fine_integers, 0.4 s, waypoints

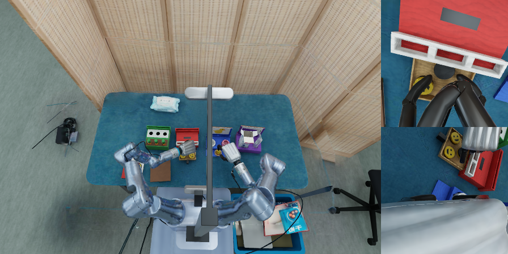R 348 -131 140, 19 62 -77, 79 36 49, 24, tips -7 98 112, -25 117 140, -25 80 84, -39 82 69, -57 80 62. L 402 61 31, 0 0 -100, 30 -96 0, 39, tips 28 91 119, 56 122 142, 46 80 85, 53 84 62, 67 80 48. Camera -134 30 1366, 47 1 -88, 3 -100 0
34813,-13075,13966,-13636,-24733,-10075,2419,-700,9804,11232,-2461,11711,13992,-2461,8021,8354,-3926,8221,6929,-5668,7977,6160,40238,6097,3063,-31048,-4697,14,3897,2844,9095,11862,5643,12182,14159,4616,7980,8459,5317,8436,6207,6678,8025,4823

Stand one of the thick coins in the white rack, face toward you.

34810,-13073,13962,-13652,-24740,-10079,3068,-685,9824,11188,-2460,11701,13988,-2461,8021,8354,-3924,8222,6925,-5667,7977,6159,40878,6356,1447,-31011,-4678,9,4459,2811,9135,11798,5642,12176,14157,4616,7980,8459,5317,8436,6207,6677,8026,4823
